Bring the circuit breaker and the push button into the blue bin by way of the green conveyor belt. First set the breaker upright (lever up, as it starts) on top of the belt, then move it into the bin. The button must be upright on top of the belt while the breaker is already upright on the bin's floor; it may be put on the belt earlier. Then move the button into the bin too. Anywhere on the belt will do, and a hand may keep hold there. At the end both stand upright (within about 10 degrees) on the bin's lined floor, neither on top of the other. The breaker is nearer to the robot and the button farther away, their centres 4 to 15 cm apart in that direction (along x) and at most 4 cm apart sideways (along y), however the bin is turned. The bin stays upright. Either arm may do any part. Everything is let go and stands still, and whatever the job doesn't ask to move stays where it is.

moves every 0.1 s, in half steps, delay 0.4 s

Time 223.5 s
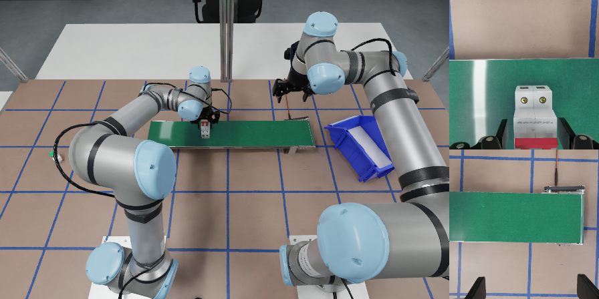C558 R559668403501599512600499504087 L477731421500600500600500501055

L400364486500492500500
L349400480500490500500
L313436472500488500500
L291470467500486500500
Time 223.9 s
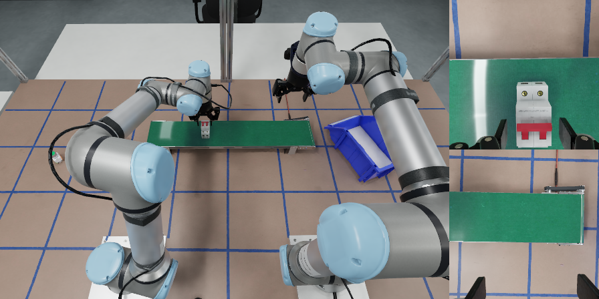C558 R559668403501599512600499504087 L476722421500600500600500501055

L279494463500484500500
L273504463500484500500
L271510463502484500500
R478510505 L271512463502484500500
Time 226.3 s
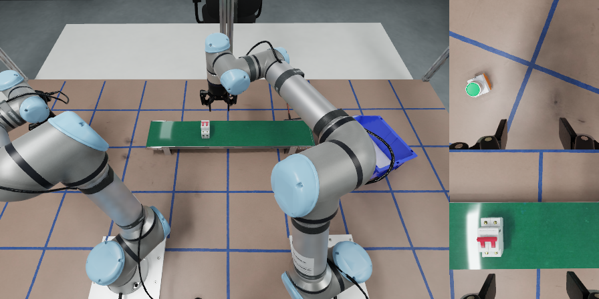C558 R492698418500600501600500502070 L323718398501600499593500538055

R476550505 L470552495
R486528502 L486532496
R494516500 L492516498
R496510498 L496508498
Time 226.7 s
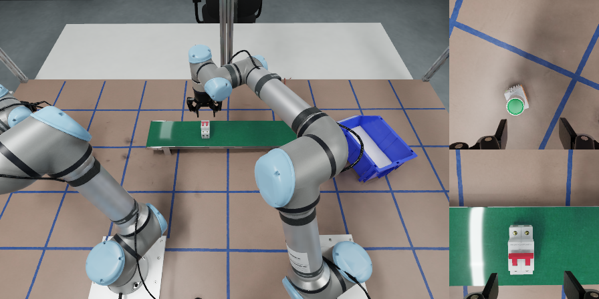C558 R479711421501600500600499502066 L306730395501600499591500541055

R498506498 L498504500
R498504498
R498504498
hold
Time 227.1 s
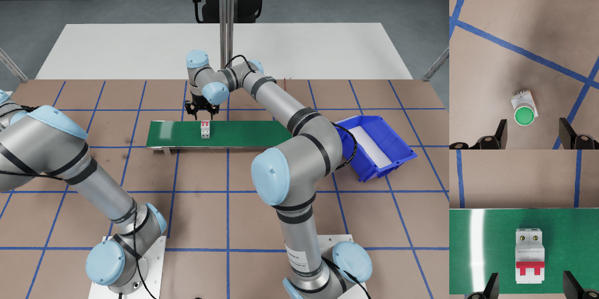C558 R477716422500600500600500502065 L304734395501600499591500542055

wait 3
R500522500 L494518494
R502542502 L490536490502498502500
R502564504 L490560488
R504582504 L490576488
R504582504 L492576490
R504576504 L496572494
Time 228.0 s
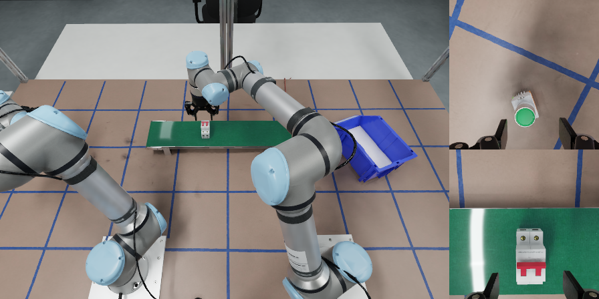C558 R477717421500600499600500502065 L303735395501600499591500542055

R502556502 L498552496
R502536502 L500532498
R502520502 L500518498
R502510502 L500508498
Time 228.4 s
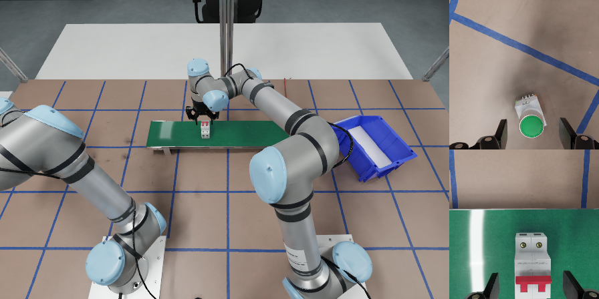C558 R477725422500600499600500502065 L302743394500600500591500542055

R502504502 L500504500
hold
hold
hold
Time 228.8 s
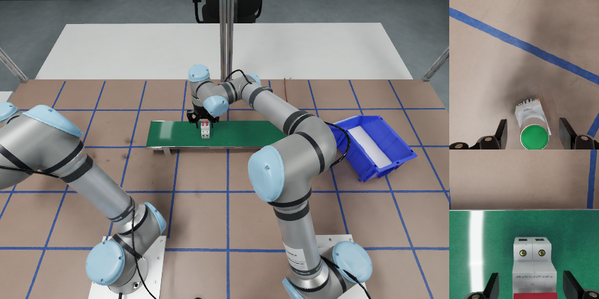C558 R477731422500600499600500502065 L302748393500600500591500542055

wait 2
R500498500502500502460 L500500500500502500460
R500500500502500502460 L500500500500502500460
R500498500502500502460 L500500500500502500460
R500496500
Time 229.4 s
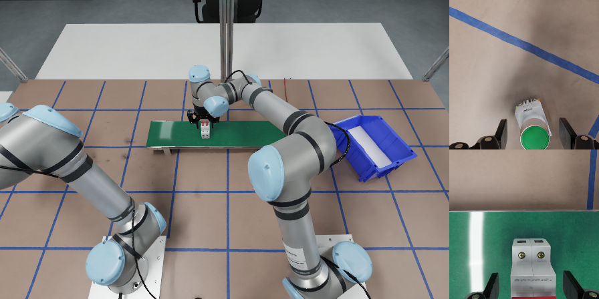C558 R477731422500600499600500502065 L302749393500600500591500542055

R500494500500500500460 L500498500500500500460
R500494500500500500460 L500498500500500500471
R500474500500500500463 L500476500500500500472
R500452500500500500463 L500456500500500500472
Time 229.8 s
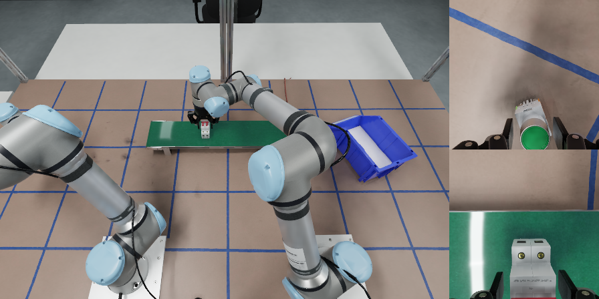C558 R477732422500600500600500502049 L302749393500600500591500542036

R514410498500502500463 L504412500500500500472
R526374497502506500490 L506372502
R570356490502516500490 L532340505500506500490
R610350483502526500490 L560318511500508500490
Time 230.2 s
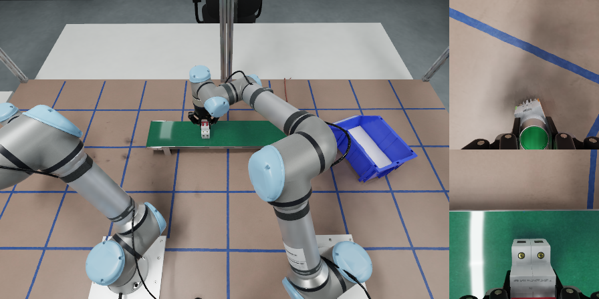C558 R477731422500600499600500502037 L302748393500600500591500542028

R655378476502534500490 L610336517500512500490
R689412470500538500490 L651358524500514500490
R713446465500542500490 L687402530500516500490
R725470463500544500490 L711438531500516500490
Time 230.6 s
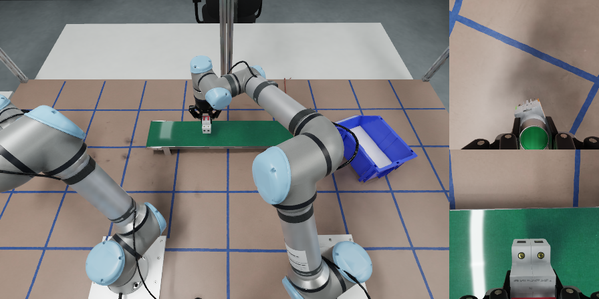C558 R481719421500600500600500499037 L303736393500600500591500541028

R729484463500544500490 L723466533500516500490
R731492461502544500490 L729482533500516500490
R733494461502544500490 L733492533500516500490
R733496461502544500490 L733496533500516500490
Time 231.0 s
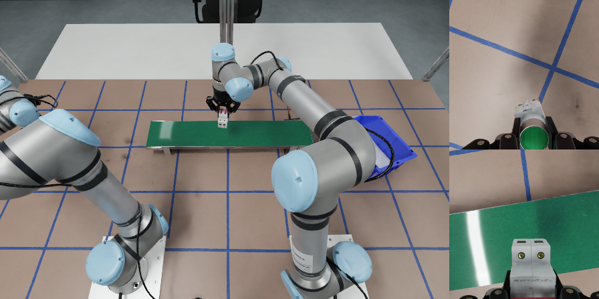C558 R502707419500600500599500484037 L319718396500600500593500536028

R735498460502544500490 L735496535500514502490
R735498460500544500490 L735498535500514502490
R735498460500544500490 L735498535500514502490
R733498461500544500490 L735498533500516500490
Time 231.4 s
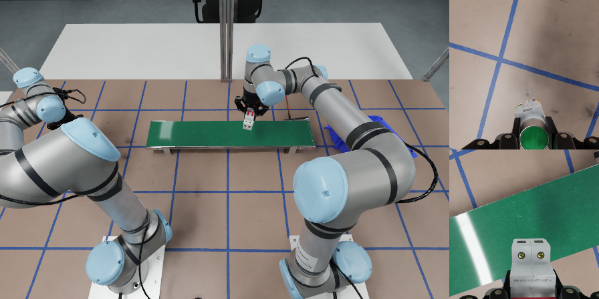C558 R530705414500600500594500466037 L346716401501600500596499529028

R733498461502544500490 L735498533500516500490
R733498461502544500490 L733498533500516500490
R733498461502544500490 L735498533500516500490
R735498462502544500490 L735498533500516500490
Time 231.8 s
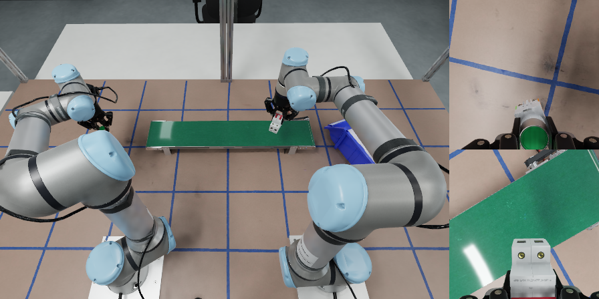C558 R558705410500600500586500449037 L374715405500600500597500523028

R735498462500544500490 L733498535500516500490
R735498462500544500490 L735498535500516500490
R735498460500544500490 L735498535500516500490
R735500460500544500490 L735498535500516500490
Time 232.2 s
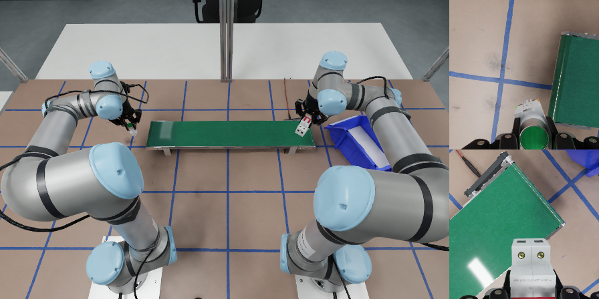C558 R587705406500600500575500434037 L402715410500600500599500516028

R735500458500544500490 L735504535500514500490
R735500460502544500490 L735510535500514500490
R725504463502540500490 L721524533500512500490
R715508465502538500490 L709536529500512500490
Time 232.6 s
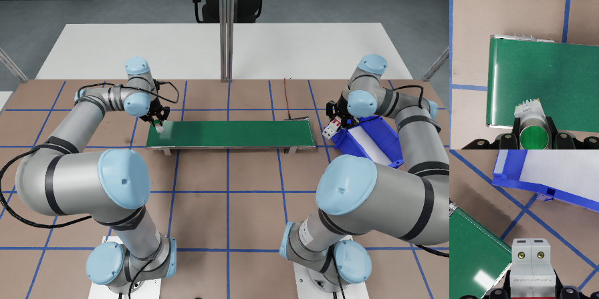C558 R615705401500600500562500422037 L430715414500600500600500509028

R679516472502528500490 L665552522500508500490
R645524477500518500490 L624562517
R598522484500510500490 L580550512
R560516491 L546536507
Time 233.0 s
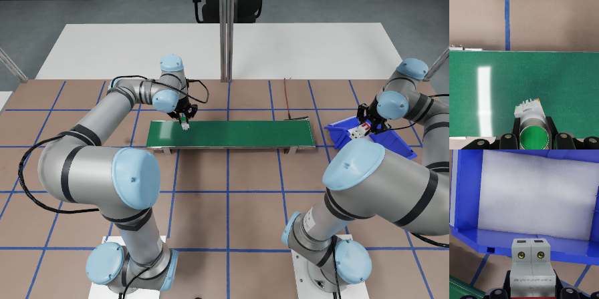C558 R643705397500600500547500412037 L458717419500600500600500503028

R534508495 L524520503
R518504500 L512510502
R508500502 L506504502
R504500502
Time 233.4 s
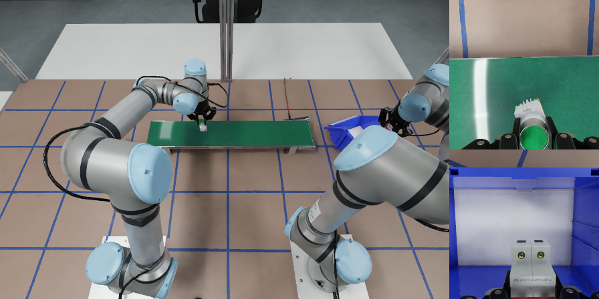C558 R661708394500600500539500408037 L474723421500600499600500500028

hold
hold
hold
hold
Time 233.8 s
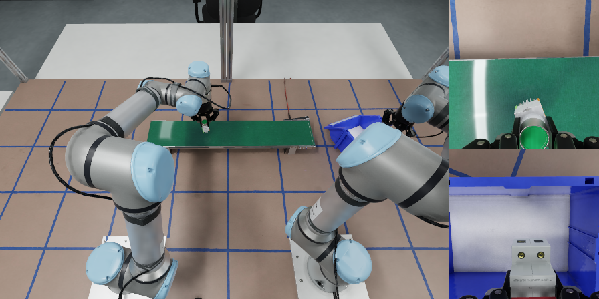C558 R664709393500600500538500408037 L476725421500600499600500500028

R500524500 L500512500
R498550500 L498526500
R496592498500502500490 L498532500
R494626498 L498536498
R494648498 L498528498
R496660498 L498520498
R496646498 L498512498
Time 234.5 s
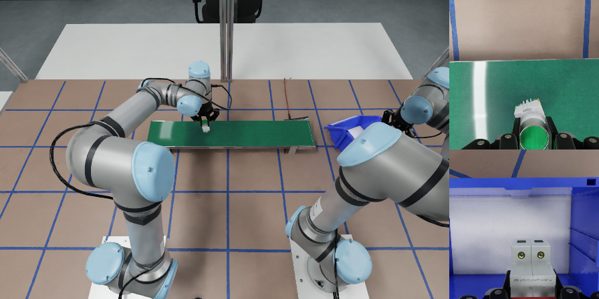C558 R664711393500600501538501408037 L477726422500600500600500500028

R496630498 L498508498
R496598498 L498504498
R496572498
R496546500
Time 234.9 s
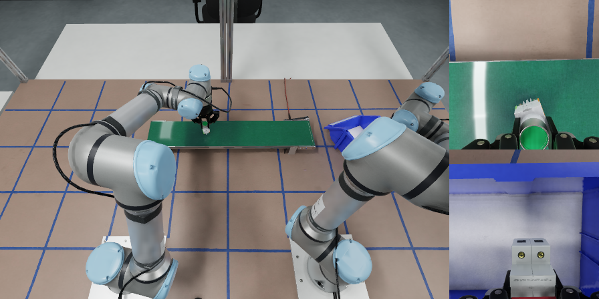C558 R664727393500600501537501407037 L477729422500600500600500500028

R496528500
R496516500
R496508500
R498504500
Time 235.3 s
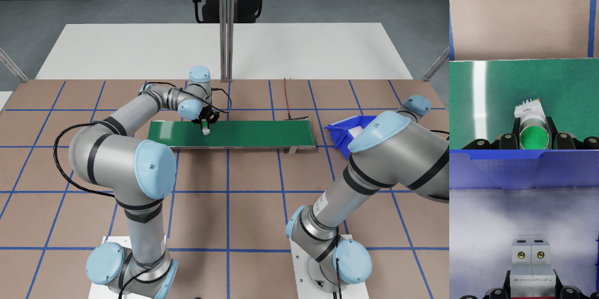C558 R664740393500600501537501407037 L477730421500600500600500500028

hold
hold
R498500498498500500519 L502498500500500500519
R498498498498500500519 L502496500500500500519
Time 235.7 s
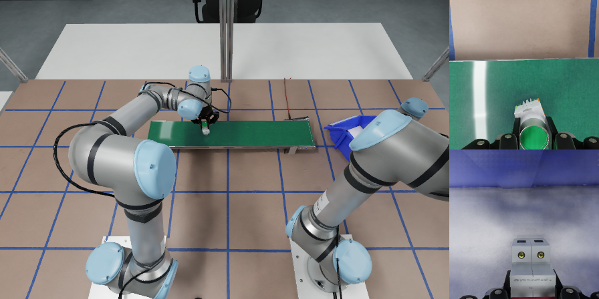C558 R664743393500600501537501407037 L476730421500600500600500500028

R498498500498500500519 L502496500502500500519
R500496500500500500519 L502496502502500500519
R500476500500500498519 L502478502502500500518
R500456500500500500505 L502460502
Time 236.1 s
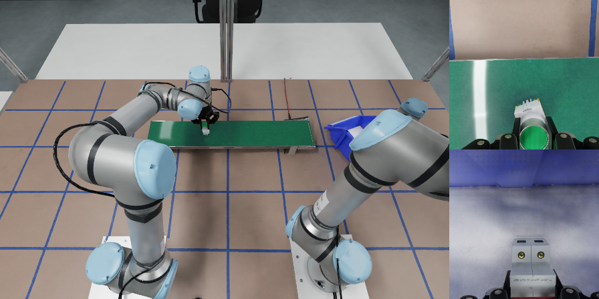C558 R664743393500600500537500407037 L476730421500600499600500500028

R500414500 L500424500
R500378500 L498390500
R494338500 L478366497
R488308500 L458348493
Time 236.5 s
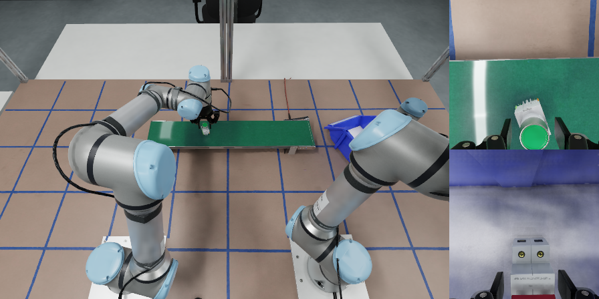C558 R664743393500600500537500407056 L476729421500600500600500500047

R448310507500496500500 L420362486
R408320512500490500500 L388378481
R358366519500484500500 L359412475
R321408524500478498500 L339438472
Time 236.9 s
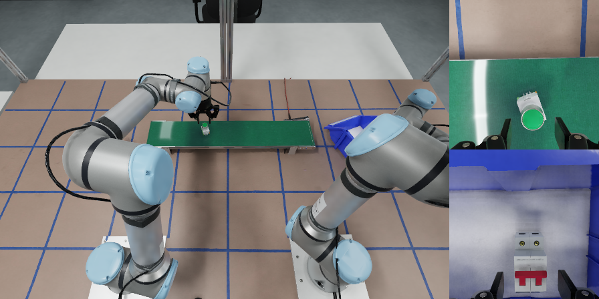C558 R664730393500600500537500407056 L476718421500600500600500500047

R297444527500476498500 L327464468
R283470529500474498500 L321478468
R275486527500474500500 L317486466
R273494527500472500500 L317490466
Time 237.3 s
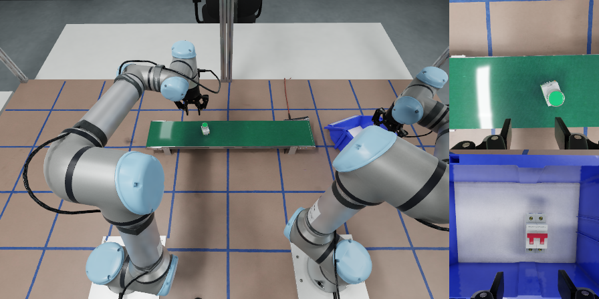C558 R654709395500600500540500408056 L464703419500600500600500500047

R271496527500472500500 L315490466
R271498527498472500500 L315492466
R269498529498474500500 L321492468
R269498529498474500500 L327492468
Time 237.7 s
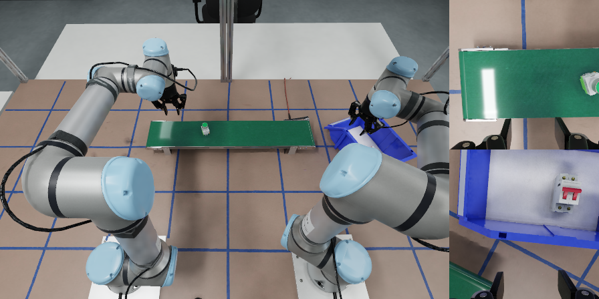C558 R629704399501600500550500413056 L442700416500600500600500500047

R269498531500474500500 L351494473
R269498529500472500500 L373494477
R271498529500472500500 L412496482
R271498529500472500500 L446498489
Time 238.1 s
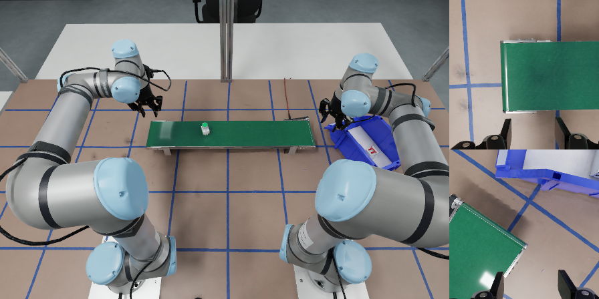C558 R602704403500600500559500420056 L420698412500600500600500500047

R271498529500472500500 L470500493
R269498529500474500500 L486500496
R269498529500474500500 L494502498
R269498529498474500500
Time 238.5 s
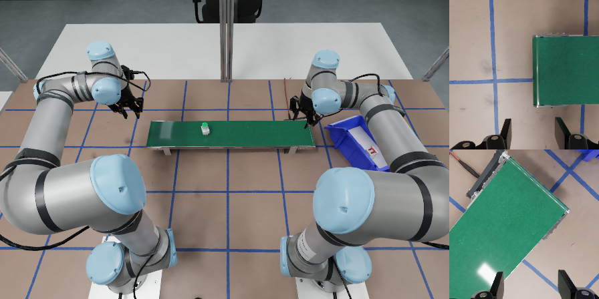C558 R574704407500600500568500427056 L404697409500600500600500500047

R269498531498472500500
R269500531498472500500
R269500531500472500500
R269500529500472500500
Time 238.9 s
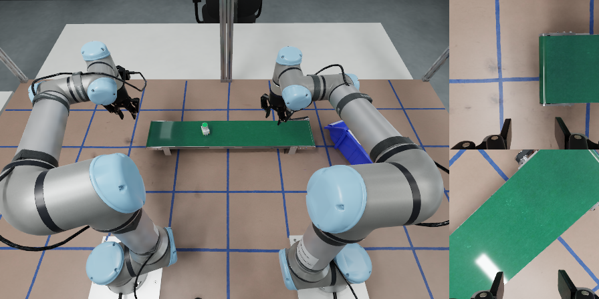C558 R547704411500600500576500435056 L402697409500600500600500500047

R271508529500474500500
R271516529500474498500
R291538527500476498500
R309558524500480498500
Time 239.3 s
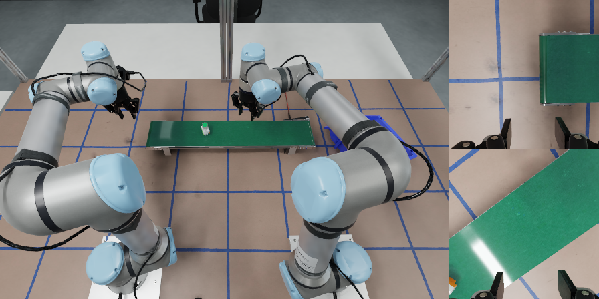C558 R519704415500600500583500444056 L402697409500600500600500500047

R354574517500486500500
R396582510500492500500
R436564505
R464544503
